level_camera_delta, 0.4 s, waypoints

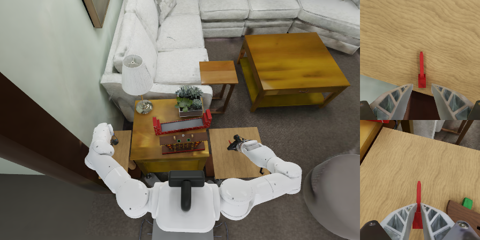R 377 1334 541, -18 86 47, 94 1 33, 12. L -556 1334 486, -24 97 -11, 43 0 -90, 26. Camera 1389, -1 87 50, 100 1 0

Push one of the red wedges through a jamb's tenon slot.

R402377548521463512488 L500500500500500500499
